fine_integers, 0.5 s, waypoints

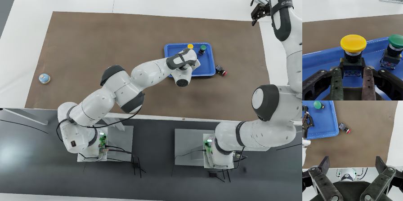R 495 -464 431, -7 -2 -100, -2 -100 2, 88. L 599 -197 45, 89 -20 -40, -22 -98 0, 33. Camera -152 28 1127, 33 1 -94, 6 -100 1
49529,-46409,43146,31202,-302,-1090,8844,59867,-19655,4486,25186,-2791,16476,3307

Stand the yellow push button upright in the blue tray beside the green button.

49527,-46412,43150,31202,-302,-1089,8839,59613,-19635,2233,25200,-2796,16478,0
